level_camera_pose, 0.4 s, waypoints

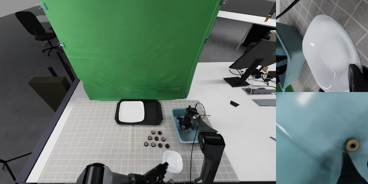R 357 880 441, 1 100 -2, 72 -2 -70, 29. L 156 840 154, 63 66 40, -55 75 -37, 3. Camera 923, -1 72 69, 100 2 0
R589720360501600498572498430029 L539710289563566540445575463003

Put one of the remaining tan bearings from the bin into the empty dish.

R590724362500600498572498430028 L539710289563566540445575462000
